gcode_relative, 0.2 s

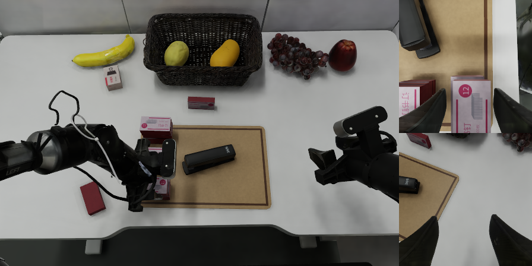R 238 -232 174, 61 28 -74, 42 -91 0, 54. L 204 91 64, -1 -36 -93, -100 2 1, 48. Camera 2 -2 699, 45 1 -89, 1 -100 -1

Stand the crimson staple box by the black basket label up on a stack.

T1 G91 G1 X0.0 Y0.0 Z0.0 A0.0 B0.0 C0.0 S54.1
T2 G91 G1 X-0.2 Y0.2 Z1.3 A-0.1 B0.2 C0.1 S48.5
